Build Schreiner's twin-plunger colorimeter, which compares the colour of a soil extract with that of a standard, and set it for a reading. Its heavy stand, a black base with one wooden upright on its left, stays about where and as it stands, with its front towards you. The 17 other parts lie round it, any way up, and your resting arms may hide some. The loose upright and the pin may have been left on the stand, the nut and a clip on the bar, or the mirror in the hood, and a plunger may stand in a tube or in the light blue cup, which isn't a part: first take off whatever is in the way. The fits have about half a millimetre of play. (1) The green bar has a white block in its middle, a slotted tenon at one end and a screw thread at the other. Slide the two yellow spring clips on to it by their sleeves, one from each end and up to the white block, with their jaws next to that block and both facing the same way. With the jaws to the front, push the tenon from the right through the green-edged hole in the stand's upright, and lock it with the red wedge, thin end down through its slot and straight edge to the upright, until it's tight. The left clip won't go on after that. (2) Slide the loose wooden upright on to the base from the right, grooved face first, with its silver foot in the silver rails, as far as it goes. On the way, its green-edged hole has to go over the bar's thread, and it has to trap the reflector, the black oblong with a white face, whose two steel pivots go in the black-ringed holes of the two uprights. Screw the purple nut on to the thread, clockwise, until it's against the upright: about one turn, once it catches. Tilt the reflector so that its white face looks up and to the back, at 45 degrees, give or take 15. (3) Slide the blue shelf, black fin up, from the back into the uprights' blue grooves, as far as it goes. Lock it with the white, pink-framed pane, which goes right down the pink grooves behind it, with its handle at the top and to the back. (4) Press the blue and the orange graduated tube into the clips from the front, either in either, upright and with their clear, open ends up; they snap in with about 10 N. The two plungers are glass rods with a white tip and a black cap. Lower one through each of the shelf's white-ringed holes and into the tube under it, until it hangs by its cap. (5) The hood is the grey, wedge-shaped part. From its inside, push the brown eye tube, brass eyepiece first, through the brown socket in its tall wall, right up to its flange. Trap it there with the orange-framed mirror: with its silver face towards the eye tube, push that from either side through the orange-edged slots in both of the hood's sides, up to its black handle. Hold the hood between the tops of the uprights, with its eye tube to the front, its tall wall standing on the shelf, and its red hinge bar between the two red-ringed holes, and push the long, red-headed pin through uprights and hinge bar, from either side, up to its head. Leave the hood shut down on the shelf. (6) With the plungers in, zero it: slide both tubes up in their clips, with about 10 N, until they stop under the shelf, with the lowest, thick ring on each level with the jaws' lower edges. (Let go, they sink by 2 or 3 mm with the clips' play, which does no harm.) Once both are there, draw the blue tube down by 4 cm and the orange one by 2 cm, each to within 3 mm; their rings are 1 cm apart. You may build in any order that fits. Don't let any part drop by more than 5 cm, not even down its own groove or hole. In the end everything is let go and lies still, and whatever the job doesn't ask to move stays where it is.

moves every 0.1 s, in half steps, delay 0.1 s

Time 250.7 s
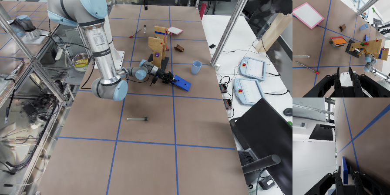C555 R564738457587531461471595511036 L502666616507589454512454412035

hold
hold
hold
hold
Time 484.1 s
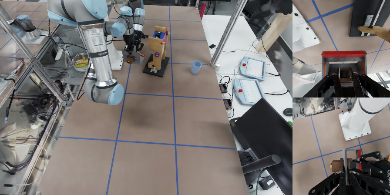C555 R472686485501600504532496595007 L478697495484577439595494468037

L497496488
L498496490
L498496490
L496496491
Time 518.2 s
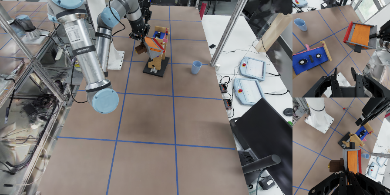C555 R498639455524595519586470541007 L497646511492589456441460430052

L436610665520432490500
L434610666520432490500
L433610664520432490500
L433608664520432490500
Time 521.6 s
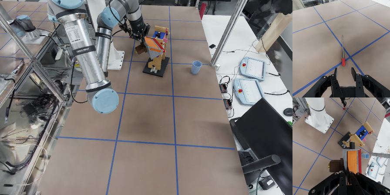C555 R498639455524595519586470541007 L454732629527588539582501443052

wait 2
R506498515
R512496530
R523476543
R533460552
R539446556500508504493
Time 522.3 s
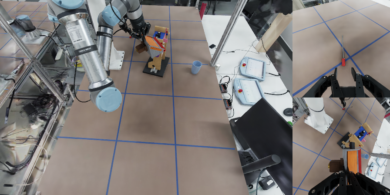C555 R500638457524595519586470541007 L454732629527588539582501443052

R542438557499518509493
R542450580498538518493
R541462604497554525493
R540482635496564527493
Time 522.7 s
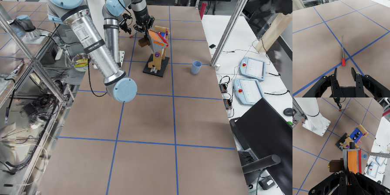C555 R505631465522596517590473535007 L454732629527588539582501443052

R537498660494570528493
R536514679491568527493
R532524692491566525493
R531532700489562521493
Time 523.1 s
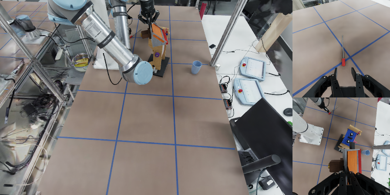C555 R510631482514599510598485509007 L454732629527588539582501443052

R531536705488558520493
R530534697489552515493
R527532685490544513493
R524526660490536508493
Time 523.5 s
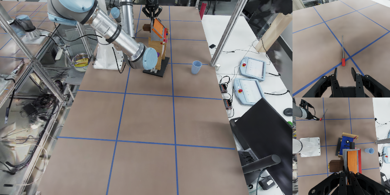C555 R514635506507600502599493485007 L454732629527588539582501443052

R522520638492528507493
R519514609493520505493
R515508587495514504493
R510506558497510503493
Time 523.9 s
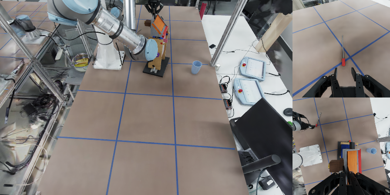C555 R517637523504600498596496472007 L454732629527588539582501443052

R506502538
R502502523
R501500513
R498500507
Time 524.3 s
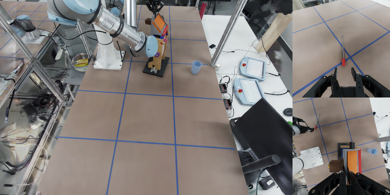C555 R518638528503600497595496469007 L454732629527588539582501443052

R498500505
R500500504
hold
hold
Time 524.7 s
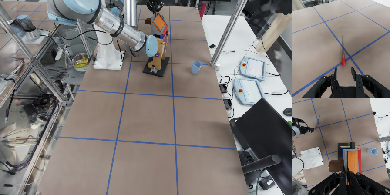C555 R518638529503600497595497469007 L454732629527588539582501443052

hold
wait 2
L503508503500500500491
L505518507499500498491
L512536515499500498491
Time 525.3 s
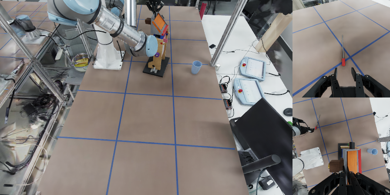C555 R518638529503600497595497469007 L454732629527588539582500443052

L518554523
L522564528
L525568531
L522564530
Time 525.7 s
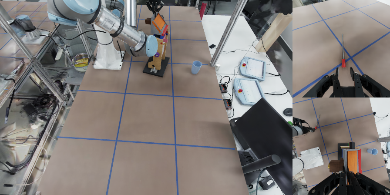C555 R518638529503600497595497469007 L456737631527588539582500443043

L521556526500502500500
L518546523
L514538518
L510526513
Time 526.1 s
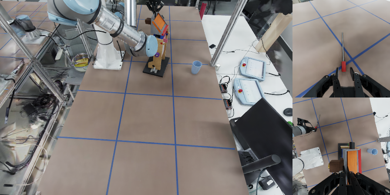C555 R518638529503600497595497469007 L458744634527588539582500443043

L506518510
L505510507
L504504505
L501502504
